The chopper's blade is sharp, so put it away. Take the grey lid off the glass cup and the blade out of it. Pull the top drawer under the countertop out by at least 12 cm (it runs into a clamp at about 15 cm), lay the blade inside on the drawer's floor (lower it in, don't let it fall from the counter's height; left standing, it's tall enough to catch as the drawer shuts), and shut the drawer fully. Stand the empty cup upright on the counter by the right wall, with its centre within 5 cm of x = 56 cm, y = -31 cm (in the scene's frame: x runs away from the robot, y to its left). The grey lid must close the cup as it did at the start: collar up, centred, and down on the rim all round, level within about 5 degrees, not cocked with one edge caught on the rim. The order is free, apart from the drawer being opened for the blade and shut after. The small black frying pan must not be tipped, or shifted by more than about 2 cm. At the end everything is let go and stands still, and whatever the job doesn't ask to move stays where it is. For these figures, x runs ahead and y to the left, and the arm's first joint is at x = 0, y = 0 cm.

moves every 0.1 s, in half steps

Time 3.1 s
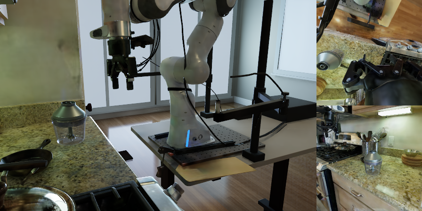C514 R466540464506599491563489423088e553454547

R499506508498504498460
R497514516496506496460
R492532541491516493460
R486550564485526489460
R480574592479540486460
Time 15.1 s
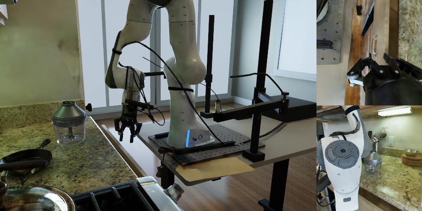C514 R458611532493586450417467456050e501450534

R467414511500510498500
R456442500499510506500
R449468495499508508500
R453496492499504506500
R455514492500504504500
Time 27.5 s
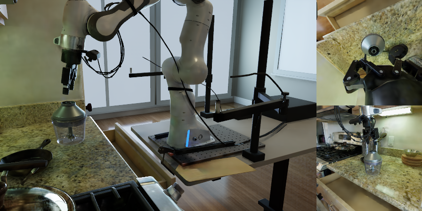C514 R407550502482598499510501400082e526447536

R502502496
hold
hold
hold
hold
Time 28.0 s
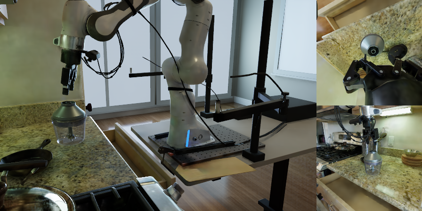C514 R407550501483599499510500400082e525446535

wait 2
R499506506
R497514510
R495534514
R494552519
R491562517
R491566513
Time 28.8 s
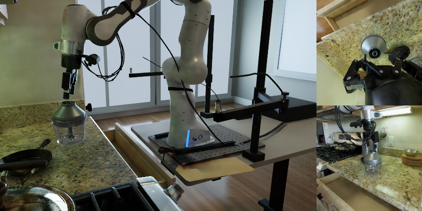C514 R407555502485599500510501400082e523446534

R493554509
R495540507
R494524505497500506500
R495512507497500506500
R495506507497500506500
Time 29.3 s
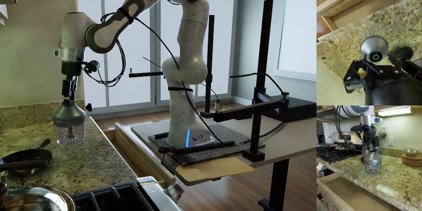C514 R407561503485599500510501400082e520446532

R497506506
R497506506
R497506506
R499504506
R500502504
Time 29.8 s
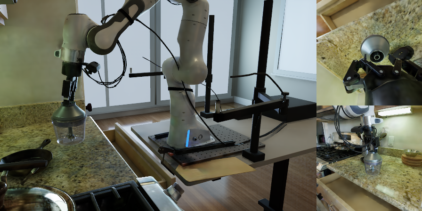C514 R406562503483599499509500400082e520446533

hold
hold
R502496500
R502496500
R502496500
hold
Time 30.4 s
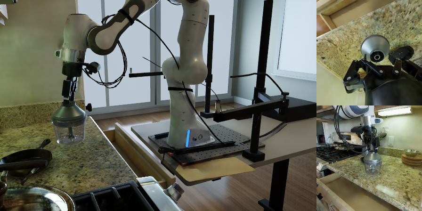C514 R406562503482598498510500400082e520446533

hold
hold
hold
hold
R500502500502500498460
R500500500502500498460
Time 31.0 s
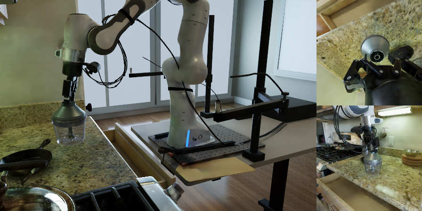C514 R406561503482598498510500400075e521446533

R500500500502500498460
R500500500502500498460
R500500500502500498460
R502502500502500498460
R502502500502500498460
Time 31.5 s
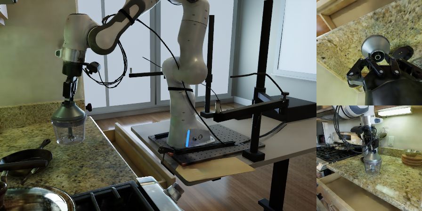C514 R406561503482598498510500400056e521446533

R502502500502500498460
hold
hold
hold
hold
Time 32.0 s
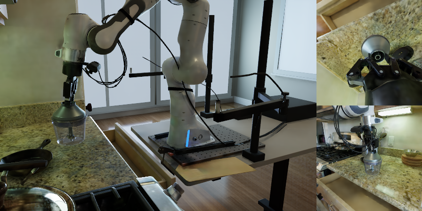C514 R406561504483599498510500400056e521446533

R498492498
R498480498
R498454498
R494426499
R497408492
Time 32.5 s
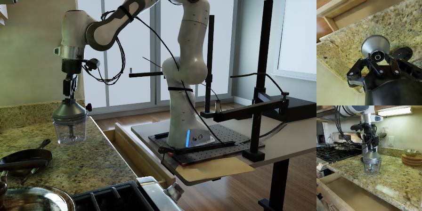C514 R407559503485599500510501401056e521446533

R501402488497498506490
R515420468497496506490
R528442453497492506490
R549468423497486506490
R563486398496482504490
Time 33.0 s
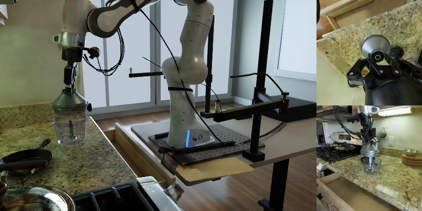C514 R411547496485599499517502401056e528447536

R578498382496482504490
R585504376494482505490
R580508386492484505490
R573510399492484505490
R553526423490490505490
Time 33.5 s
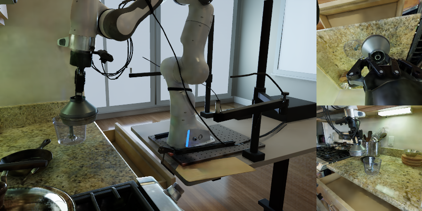C514 R424550477486599499530503405056e531447536

R539542438491494507490
R520572460491498507490
R508596473491500507490
R498610480490502505490
R493612485490504505490
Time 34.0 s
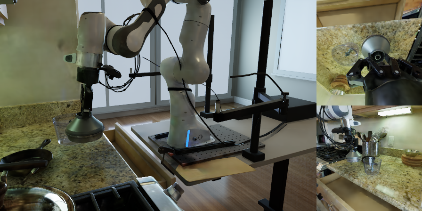C514 R431566471486599497535502406056e526446532

R489598487492506505490
R485584489493506507490
R483560491493506507490
R481542494493506509490
R482524496493506509490
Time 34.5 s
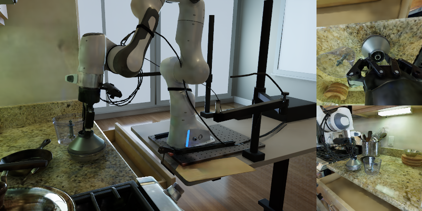C514 R431581469487599497535501406056e517446525

R482514496495504509490
R484504497495504509490
R486500499495504507490
R486500499495504507490
R488500499495504507490
R488500499495504507490
R486500499495504507490
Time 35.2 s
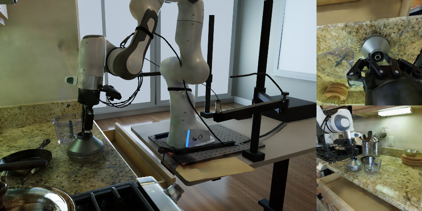C514 R430582469486599496534501406056e516447524

R488500499497504506490
R492500501498504504490
hold
hold
hold
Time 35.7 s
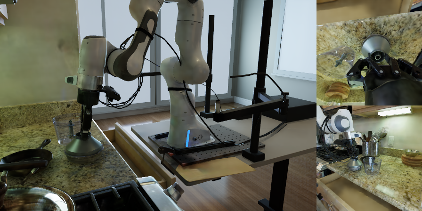C514 R429582469484599495532500405056e515447524

hold
R502500502500498500522
R502500502500498500522
R502500502500500500522
R502500500500498500515
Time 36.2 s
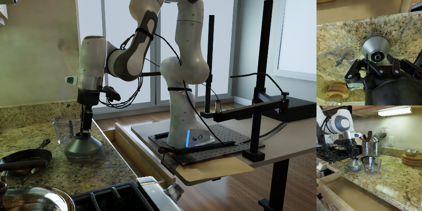C514 R429582469484599495532500405075e515447524

R502498500500500500507
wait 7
R500488502
R498476504
R495448512
R494424523
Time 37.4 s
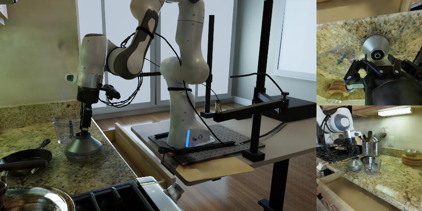C514 R428580469483598494532500405078e516446525

R486414541500502498460
R479412556498504498460
R467438581496510500461
R459462602492516501470
R449488625490520501479
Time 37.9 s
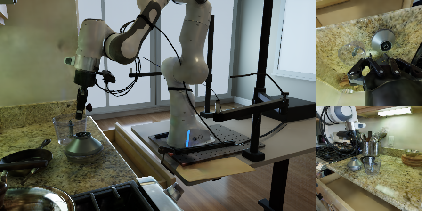C514 R422567482479598494525499403044e526446533

R445504642490524499488
R442510640488524501500
R442512630486524503500
R446512609488520503500
R450514593488518503500
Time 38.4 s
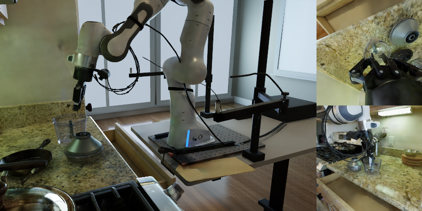C514 R412567508476597492508494401036e526447536

R457514574490514503500
R459514560492512501500
R464512543494508501500
R469508531496504500500
R473508516
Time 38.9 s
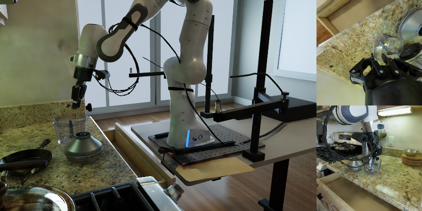C514 R408568518474596491501491400036e524447537

R479506508
R482506504
R482506504
R482506504
R482506504
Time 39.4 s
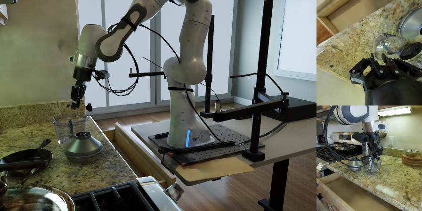C514 R407568519474596490501490400036e523447536

R484506503
R490504499
R493502495
R499500492
R501498494
